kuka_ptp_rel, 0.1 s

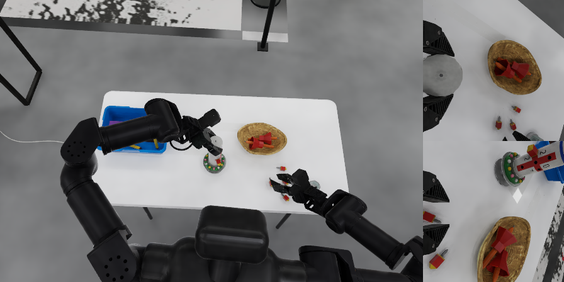R joints 6 -78 29 -121 -56 18 4, 403 -225 94, 50 51 -70, 70 -71 -1, 33. L joints -106 44 -108 -104 90 48 -6, 485 48 229, 22 -44 -87, -90 -45 -1, 56. Camera -26 35 1298, 44 3 -90, 9 -100 1

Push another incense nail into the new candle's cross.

R: PTP_REL {A1 0.75, A2 -0.71, A3 0.01, A4 0.74, A5 -0.07, A6 -1.08, A7 0.23}
R: GRIP(34.3)
L: GRIP(42.7)
